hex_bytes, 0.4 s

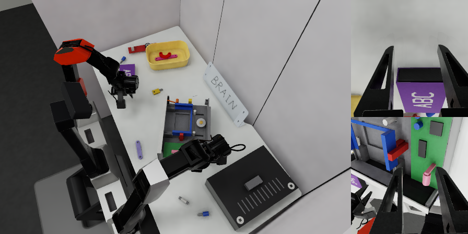R 80 952 398, 4 83 56, -6 56 -83, 30. L -250 1101 772, 7 99 15, -100 8 -1, 43. Camera 1157, 0 86 51, 100 0 0

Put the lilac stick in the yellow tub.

800800800800800800B66A086DA7E184792181F97D
